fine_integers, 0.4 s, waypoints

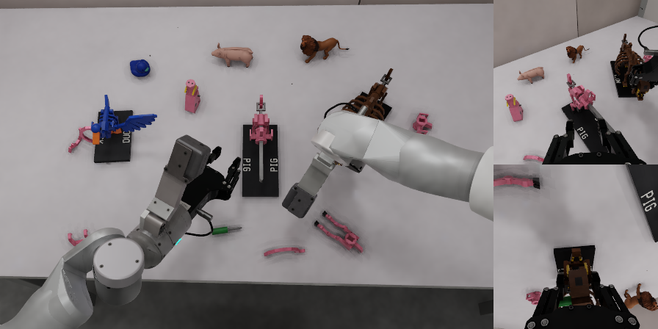R 515 -181 86, 31 -16 -94, 59 80 6, 34. L 468 28 175, 78 -50 -38, -54 -84 1, 31. Camera 156 -5 848, 41 0 -91, -3 -100 -1
51460,-18116,8624,8841,26417,-827,3437,46796,2829,17487,22807,-6569,15226,3146

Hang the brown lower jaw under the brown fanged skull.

51765,-17912,9162,8848,26524,-1558,0,46808,2832,17504,22648,-6550,15307,3193
